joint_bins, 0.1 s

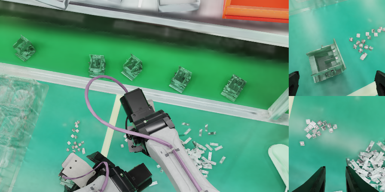R joints 37 118 93 -54 4 16, 358 24 89, 20 7 -98, 34 -94 1, 23. L joints -41 98 49 -57 -47 -116, 237 184 72, 34 68 -66, 91 -40 5, 90. Camera 101 -20 948, 41 8 -91, 19 -98 0

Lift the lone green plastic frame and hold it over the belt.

128 128 128 128 128 128 64 128 128 128 128 128 128 255
